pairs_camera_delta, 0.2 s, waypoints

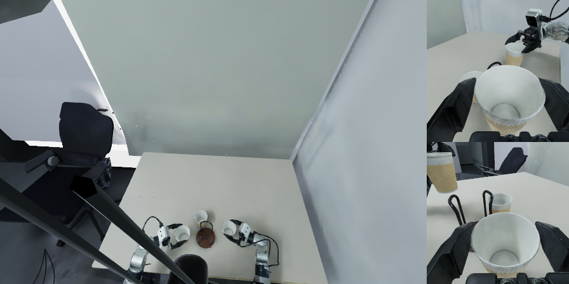R 79 438 936, -87 -24 43, 48 -62 62, 71. L -143 426 860, 90 -14 41, 39 66 -64, 71. Camera 1106, 1 -71 -71

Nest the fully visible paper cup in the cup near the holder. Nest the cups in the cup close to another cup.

R: position x=-6 y=+0 z=-2 rotation rx=-0.3 ry=-1.0 rz=-0.7 grip=-2 | L: position x=+18 y=-21 z=-13 rotation rx=-0.6 ry=+3.7 rz=+2.9 grip=-2
